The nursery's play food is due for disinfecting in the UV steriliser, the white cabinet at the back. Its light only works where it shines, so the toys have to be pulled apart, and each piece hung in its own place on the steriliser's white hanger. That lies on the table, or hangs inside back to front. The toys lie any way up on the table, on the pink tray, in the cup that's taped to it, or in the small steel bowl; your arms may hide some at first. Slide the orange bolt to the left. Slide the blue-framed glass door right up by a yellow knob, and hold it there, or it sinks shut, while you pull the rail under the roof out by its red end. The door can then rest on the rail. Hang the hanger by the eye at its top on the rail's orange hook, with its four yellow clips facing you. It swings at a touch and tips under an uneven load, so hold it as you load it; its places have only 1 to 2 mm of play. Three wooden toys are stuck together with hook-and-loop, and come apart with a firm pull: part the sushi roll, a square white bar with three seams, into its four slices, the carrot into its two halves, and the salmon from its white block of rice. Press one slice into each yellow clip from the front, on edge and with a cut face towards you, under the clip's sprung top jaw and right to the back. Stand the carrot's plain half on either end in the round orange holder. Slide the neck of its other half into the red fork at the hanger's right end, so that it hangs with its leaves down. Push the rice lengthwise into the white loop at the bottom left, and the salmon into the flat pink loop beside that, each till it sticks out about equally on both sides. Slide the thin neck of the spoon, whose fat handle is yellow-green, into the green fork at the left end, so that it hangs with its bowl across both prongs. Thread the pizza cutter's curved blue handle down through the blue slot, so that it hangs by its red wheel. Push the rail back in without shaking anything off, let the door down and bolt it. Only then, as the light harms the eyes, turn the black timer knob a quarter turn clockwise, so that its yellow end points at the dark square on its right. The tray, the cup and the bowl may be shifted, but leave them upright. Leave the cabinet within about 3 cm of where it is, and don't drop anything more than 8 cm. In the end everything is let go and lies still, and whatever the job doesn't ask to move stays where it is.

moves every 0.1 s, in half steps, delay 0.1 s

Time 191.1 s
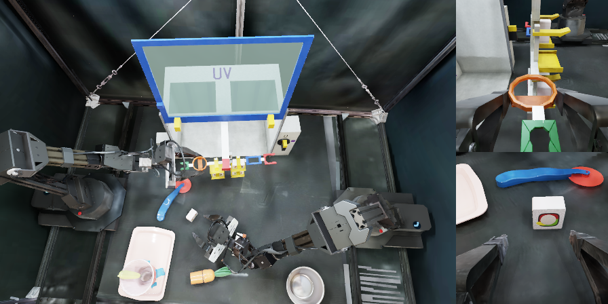C567 R476743283421534551555501584061 L482712326596526507493497600045

R501494524 L500496502
R501492524 L500496502
R499492520 L502494502
R501494514 L500494502
R501494512 L500496502
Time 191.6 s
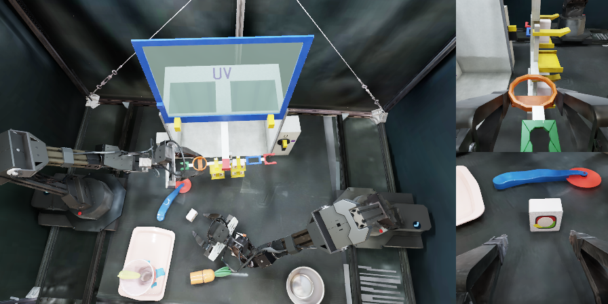C567 R476743284422534552555501583061 L482712326596526507493497600045

R501494512 L502494502
R501494514 L502494502
R501494514 L500496502
R501494512 L500496502
R500492510 L500496502
R500494508 L500496502
R500494508 L500496502
R500494508 L502494502
R500496508 L500496502
R500496508 L502492502
R500496508 L502494500
R500496508 L500496502
R500496508 L502494502
R500496508 L502494502
R500496508 L500496502
R500496506 L502494502
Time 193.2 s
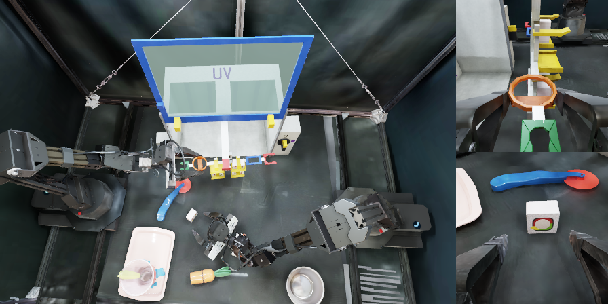C567 R476743285422534553556501583061 L482712326596526507493497600045

R500496504 L500496502
R500496502 L500496502
L500496500
L502494502
R494500504 L502494502
R488502509 L500496502
R481506515 L502494502
